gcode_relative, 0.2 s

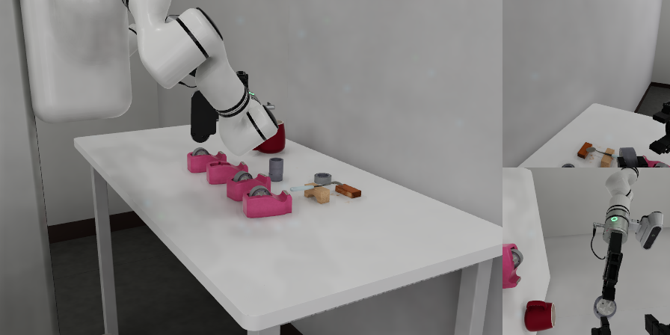R 335 -35 240, 36 93 3, 3 -5 100, 47. L 355 53 234, 49 -82 -30, -85 -52 5, 18. Camera -184 -1149 440, 42 86 -29, 90 -44 0

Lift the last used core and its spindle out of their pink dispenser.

T1 G91 G1 X6.8 Y14.6 Z2.1 A0.0 B0.0 C0.0 S46.1
T2 G91 G1 X0.2 Y-1.5 Z13.3 A-3.2 B-5.0 C-2.0 S0.0
